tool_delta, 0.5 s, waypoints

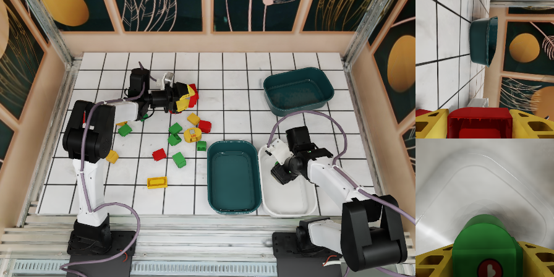R 239 926 393, -8 95 31, 76 -15 64, 42. L -70 852 630, 95 23 21, 23 -97 5, 47. Camera 964, -1 88 48, 100 1 0

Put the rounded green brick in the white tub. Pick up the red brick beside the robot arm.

R507505508497505498458 L511511511494498499456
